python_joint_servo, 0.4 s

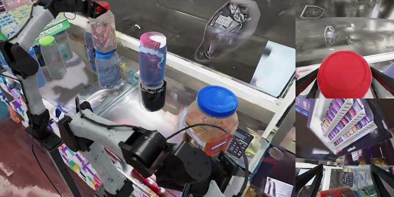R joints -86 62 74 -38 -30 47, 108 -562 361, 56 -74 -38, -59 -3 -81, 90. L joints 11 98 122 -42 20 6, 479 286 457, 94 -17 -30, -17 -99 1, 84. Camera -188 -531 852, 57 45 -69, 62 -78 0
right.servo_j([-1.499, 1.077, 1.290, -0.666, -0.528, 0.818])
right.gripper.move(0.090)
left.servo_j([0.198, 1.713, 2.127, -0.739, 0.353, 0.100])
left.gripper.move(0.084)

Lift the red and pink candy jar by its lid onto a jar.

left.servo_j([0.211, 1.690, 2.097, -0.720, 0.363, 0.101])
left.gripper.move(0.066)
